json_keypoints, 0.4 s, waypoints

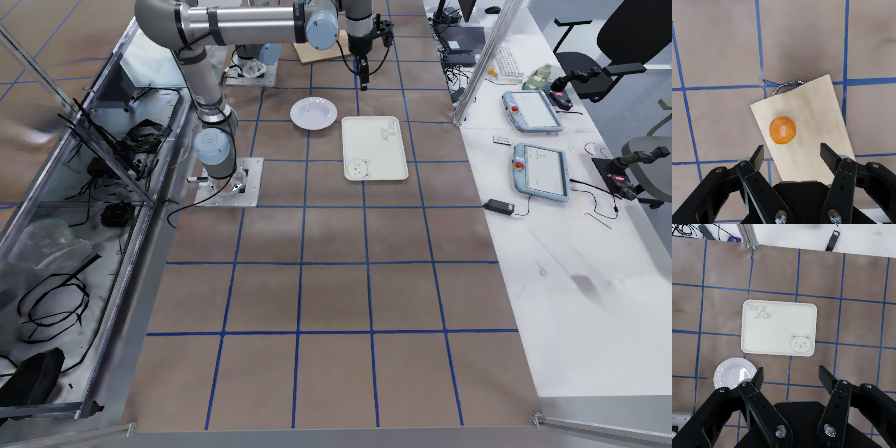R 524 -210 360, 13 0 -99, 10 -100 1, 82. L 439 653 162, 1 0 -100, -2 -100 0, 81. Camera 420 -1115 1005, 2 48 -88, 100 -1 2
{"right": {"points": [509.0, -210.7, 479.3, 519.2, -159.6, 359.8, 529.2, -260.7, 360.7]}, "left": {"points": [437.4, 653.2, 281.7, 437.4, 602.7, 161.7, 439.6, 703.7, 161.7]}}

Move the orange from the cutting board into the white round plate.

{"left": {"points": [431.6, 669.2, 253.7, 431.5, 618.7, 133.7, 433.8, 719.8, 133.7]}}
